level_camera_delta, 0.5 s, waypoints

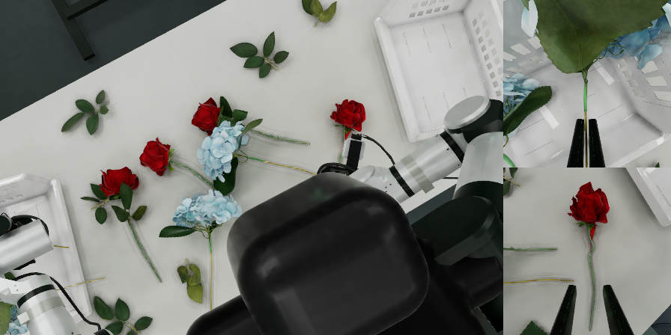R 215 1092 165, 8 89 45, 98 0 -18, 35. L -541 1087 6, -43 90 7, 14 -1 99, 4. Camera 1175, 0 99 16, 100 0 0

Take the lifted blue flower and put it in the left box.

R500501500500500500501 L501528500499500500496
